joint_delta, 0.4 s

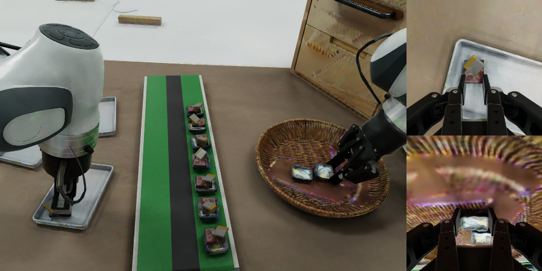R joints -13 -2 10 -145 40 139 67, 462 -318 24, 8 42 -91, -98 18 0, 42. L joints -39 -8 8 -147 16 130 -139, 367 222 19, -4 24 -97, 99 15 0, 25. Camera 6 -17 516, 75 -3 -66, -1 -100 3

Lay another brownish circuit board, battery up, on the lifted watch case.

R500497502501492497510459 L500500500500500500500475
